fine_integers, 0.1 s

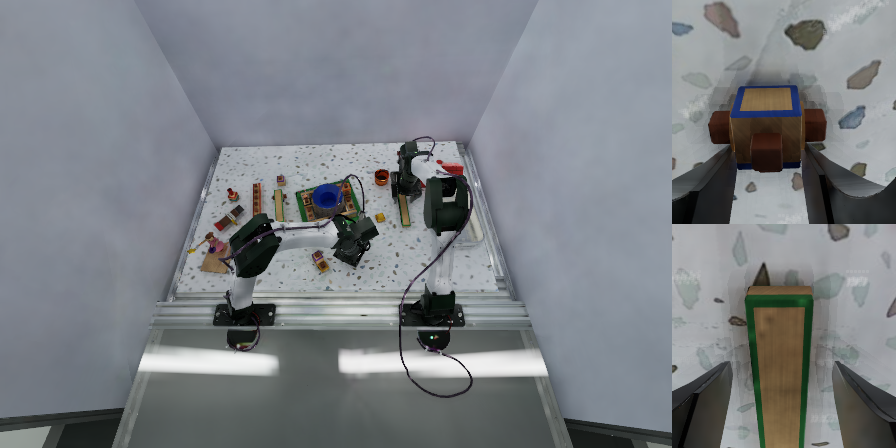R 444 -262 23, 26 1 -97, 3 -100 0, 57. L 182 -44 23, 26 -14 -96, -51 -86 -1, 35. Camera -208 -47 932, 51 5 -86, 1 -100 -5
44439,-26180,2318,-31112,-456,-4133,5740,18250,-4408,2260,29344,-7996,4437,3484

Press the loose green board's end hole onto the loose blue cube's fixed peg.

44464,-26180,2304,-31111,-464,-4137,5728,18166,-4302,1867,29405,-8154,4166,0
